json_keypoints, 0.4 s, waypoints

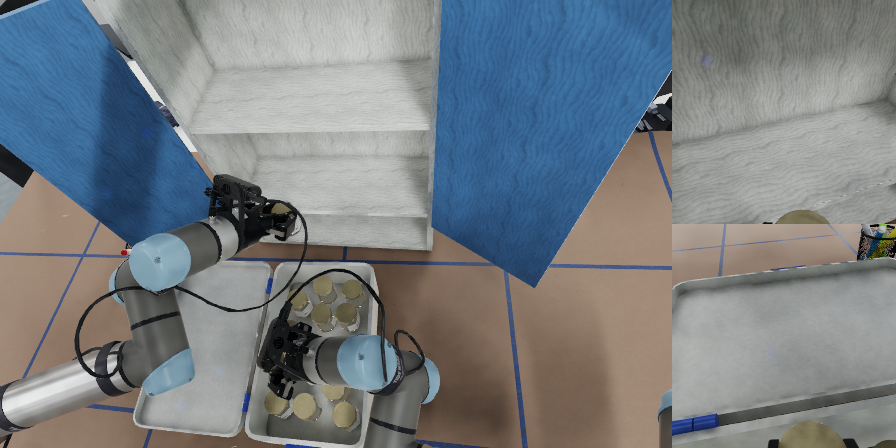R 315 91 125, 12 72 -68, 99 -17 0, 47. L 578 74 270, 70 -30 -64, -39 -92 0, 47. Camera 149 -198 923, 51 20 -84, 10 -98 -18
{"right": {"points": [300.4, 4.4, 207.2, 281.9, 96.6, 125.4, 348.3, 85.2, 125.4]}, "left": {"points": [494.0, 110.2, 347.8, 565.1, 43.0, 270.5, 591.6, 104.9, 270.4]}}

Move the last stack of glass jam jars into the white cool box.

{"right": {"points": [301.1, 2.1, 162.0, 301.8, 91.2, 80.6, 328.6, 86.8, 80.5]}, "left": {"points": [493.9, 110.4, 347.9, 572.9, 61.7, 270.6, 583.5, 86.6, 270.6]}}
